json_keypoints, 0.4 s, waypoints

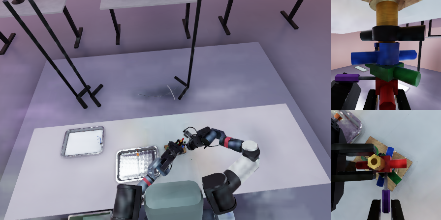R 370 -163 160, 15 48 -86, 72 -65 -23, 10. L 397 -106 169, 73 -65 -19, 66 75 0, 19. Camera -94 23 1422, 53 -3 -85, -9 -100 -2
{"right": {"points": [352.0, -220.4, 264.1, 359.6, -153.1, 163.8, 381.4, -172.9, 156.8]}, "left": {"points": [308.7, -28.0, 191.7, 409.7, -91.8, 169.4, 383.7, -121.0, 169.5]}}

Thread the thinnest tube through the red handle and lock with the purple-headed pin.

{"right": {"points": [354.6, -217.3, 264.4, 365.7, -153.5, 162.9, 380.1, -166.6, 158.3]}, "left": {"points": [308.9, -27.7, 191.8, 403.5, -98.8, 169.4, 390.2, -113.7, 169.5]}}
